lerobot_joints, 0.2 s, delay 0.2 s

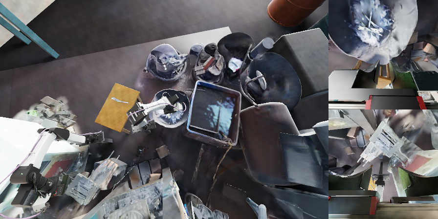R joints -10 85 111 -87 -4 -9, 276 -273 589, 48 -1 -88, -1 -100 0, 87. L joints 109 85 49 -44 7 25, -75 462 321, 6 21 -98, 99 -11 3, 31. Camera 221 358 1477, -26 7 -96, 24 97 1
{"right_j1.pos": -10.2, "right_j2.pos": 85.5, "right_j3.pos": 111.1, "right_j4.pos": -87.4, "right_j5.pos": -4.5, "right_j6.pos": -8.8, "right_grip.pos": 100, "left_j1.pos": 109.4, "left_j2.pos": 84.9, "left_j3.pos": 49.4, "left_j4.pos": -44.2, "left_j5.pos": 6.9, "left_j6.pos": 24.8, "left_grip.pos": 35}

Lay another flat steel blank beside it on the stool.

{"right_j1.pos": -10.2, "right_j2.pos": 85.5, "right_j3.pos": 111.1, "right_j4.pos": -87.4, "right_j5.pos": -4.5, "right_j6.pos": -8.8, "right_grip.pos": 100, "left_j1.pos": 117.2, "left_j2.pos": 99.1, "left_j3.pos": 50.8, "left_j4.pos": -28.5, "left_j5.pos": 7.1, "left_j6.pos": 19.8, "left_grip.pos": 35}
